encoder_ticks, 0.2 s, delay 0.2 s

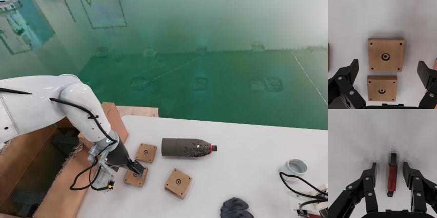R joints 114 -65 -153 57 -49 -41 10, 402 -335 15, 1 -5 -100, 100 4 0, 43. L joints -110 53 105 -68 86 71 63, 396 290 82, -1 0 -100, 4 100 0, 94. Camera 215 31 712, 61 24 -75, 24 -96 -12
3349,1312,310,2694,1493,1580,2167,43,795,2650,3246,1275,3028,2861,2766,94

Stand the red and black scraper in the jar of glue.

3342,1308,321,2673,1501,1566,2151,0,795,2650,3246,1275,3028,2861,2766,95
